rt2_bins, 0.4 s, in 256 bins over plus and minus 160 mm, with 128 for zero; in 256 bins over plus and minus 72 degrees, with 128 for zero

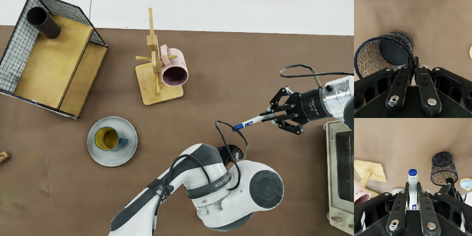R 580 -234 214, -11 59 -80, -93 -35 -13, 14. L 417 -144 87, 2 0 -100, -95 32 -2, 6. Camera 483 30 864, 13 -1 -99, 2 -100 1

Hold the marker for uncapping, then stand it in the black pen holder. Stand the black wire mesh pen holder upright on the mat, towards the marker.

0 128 128 128 128 128 128 254 128 128 130 128 128 128 126
